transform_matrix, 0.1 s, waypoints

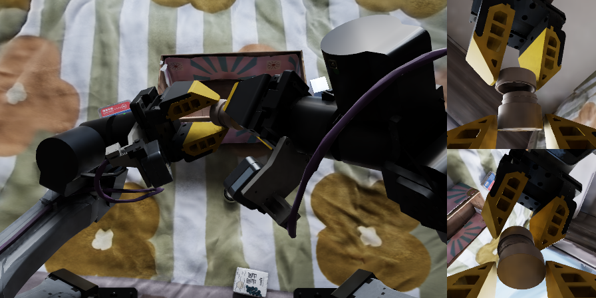R 202 -32 454, 43 67 -60, 13 62 78, 32. L 217 0 424, 4 -93 38, -57 -33 -75, 32. Camera -8 -4 865, 38 -1 -93, 0 -100 1
right matrix: -0.895 0.125 0.428 0.202 0.409 0.616 0.674 -0.032 -0.179 0.778 -0.602 0.454; gripper: 0.032
left matrix: -0.819 -0.573 0.036 0.217 0.189 -0.328 -0.925 0.000 0.542 -0.751 0.377 0.424; gripper: 0.032

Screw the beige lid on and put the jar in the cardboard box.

right matrix: -0.900 0.146 0.412 0.210 0.403 0.642 0.653 -0.026 -0.169 0.753 -0.636 0.438; gripper: 0.022
left matrix: -0.818 -0.574 0.047 0.217 0.181 -0.333 -0.925 0.000 0.546 -0.748 0.376 0.424; gripper: 0.000
